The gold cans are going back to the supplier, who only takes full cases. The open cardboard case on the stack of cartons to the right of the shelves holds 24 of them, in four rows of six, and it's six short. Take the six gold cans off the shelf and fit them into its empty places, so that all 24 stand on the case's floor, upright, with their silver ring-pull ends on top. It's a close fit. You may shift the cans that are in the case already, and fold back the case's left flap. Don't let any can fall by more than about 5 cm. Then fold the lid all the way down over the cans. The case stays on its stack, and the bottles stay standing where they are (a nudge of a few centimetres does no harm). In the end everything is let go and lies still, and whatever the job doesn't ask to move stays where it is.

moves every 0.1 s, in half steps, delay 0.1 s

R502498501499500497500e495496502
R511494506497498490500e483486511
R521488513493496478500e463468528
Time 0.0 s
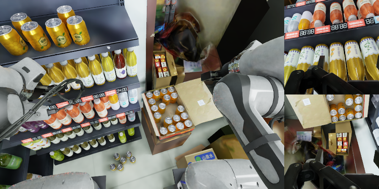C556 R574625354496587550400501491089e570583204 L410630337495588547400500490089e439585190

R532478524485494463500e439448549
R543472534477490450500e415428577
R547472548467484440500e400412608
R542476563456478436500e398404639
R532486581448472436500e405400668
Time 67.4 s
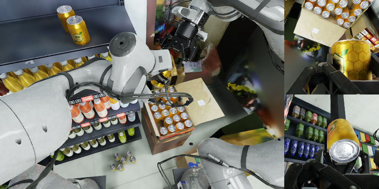C556 R527621365455573448574498433089e615581297 L520634360536585539427500568065e431558240

R474540485503504503500
R478526490505504504500
R483516494505504504500
R484506497505502504500
R485502499505502504500
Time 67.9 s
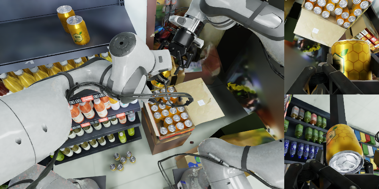C556 R526626363455572448574498433089e616581296 L520634360536585539427500568065e431558240

R483500501505502504460
R483500501505502504460
R488500498505502504460
R492500497503502503460
R498500499501500503460
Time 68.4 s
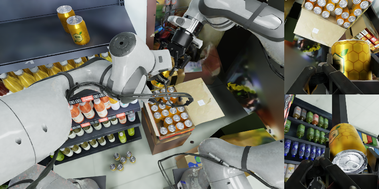C556 R524626363454573450573500432064e617581295 L520634360536585539427500568065e431558240

R501500498499500502460
R501500498499500502460
R501500498500500500460
hold
hold
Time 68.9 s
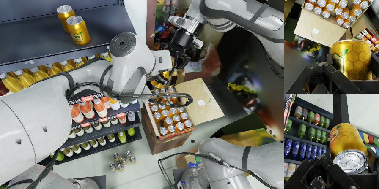C556 R524626363453573450573501432064e617582295 L520635360536585539427499569065e431558240

hold
hold
L499496502499498497524
L497496501499498497524
R508506509 L492492493499498497524
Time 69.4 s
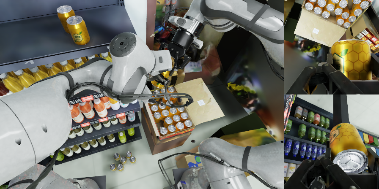C556 R524626363453573450573501432064e618582295 L520634360536585539427499568072e431558240

R514512520 L488490485499498497517
R531522540 L484488467498500499507
R542534557 L476488454
R546558575500510500490 L459484442
R542576588499518496490 L443480436497500501500
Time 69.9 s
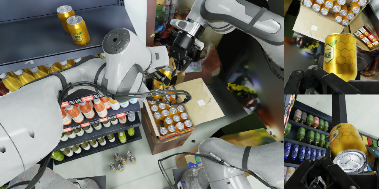C556 R529632367454574451572500431064e619584296 L517629359536584541426500567089e428559235

R531606595501532490490 L423472440503494499500
R522626598501540485490 L409468444508490496500
R513644597502546482490 L394464451512484496500
R509656592499550478490 L381462459515480494500
R507662591500554477490 L372462467515476494500
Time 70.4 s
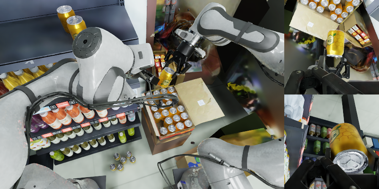C556 R534659385448578466551497414064e619588301 L500617353537578550421499561089e419566218

R508662589500554475490 L367462474515476494500
R511662591501554473490 L367464476516474495500
R515662592501554471490 L369464481516474495500
R517662592501556471490 L369466481516474497500
R519662593501556471490 L370466483516474497500
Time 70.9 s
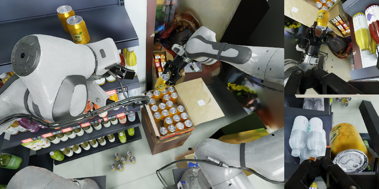C556 R534688399449584482523494403064e616592309 L479606352534570563413499549089e416575202

R520662591501556471490 L372466486516474497500
R520662589501556471490 L373466488515474499500
R519666587501556471490 L374466497515476499500
R519668587501556473490 L375466506515476499500
R518668578503556473490 L383472521515476499500
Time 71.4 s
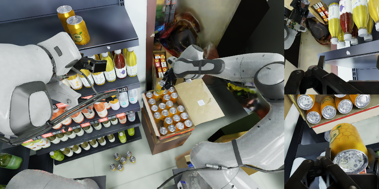C556 R535720411459591498489493401064e607599323 L455595352528560575406501534089e417584191

R518668572503554473490 L390474537517478499500
R517652556502550475490 L411486552515480501500
R518634546503544478490 L428496562512482502500
R518600540505536480490 L452508566507486504500
R521574537504528482490 L469516567504488506500
